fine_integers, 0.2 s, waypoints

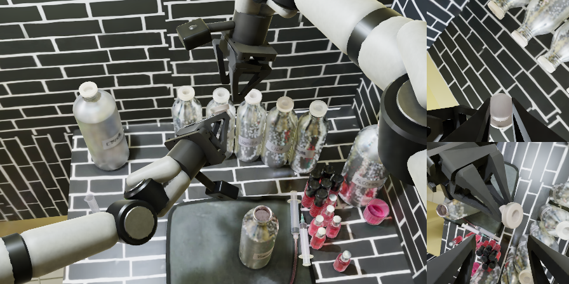R 521 -7 333, -31 23 -92, 92 31 -24, 52. L 499 13 271, 84 -53 -12, 29 63 -72, 20. Camera 21 33 904, 56 -1 -83, -2 -100 0
52091,-727,33285,-16392,-22008,94,5155,49872,1326,27076,-2192,17894,-10110,2013

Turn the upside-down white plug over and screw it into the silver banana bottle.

51895,-615,32776,-16470,-21884,69,5220,49682,1071,26406,1223,16540,-8420,776
